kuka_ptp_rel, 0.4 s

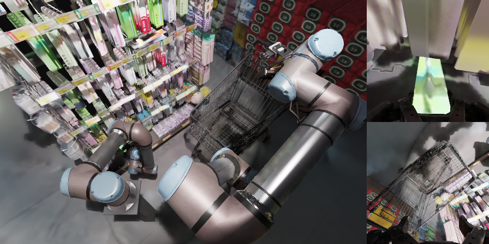R joints 44 -127 111 -95 -70 -41, 372 -365 1230, 49 -2 -87, 2 100 -1, 88. L joints 81 27 77 -218 -54 129, 501 508 244, 42 52 -75, 78 -63 0, 60. Camera -189 -16 1797, 54 2 -84, 0 -100 -2

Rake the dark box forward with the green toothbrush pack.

L: PTP_REL {A1 2.50, A2 8.06, A3 -10.04, A4 -7.95, A5 0.52, A6 12.12}
L: GRIP(39.4)
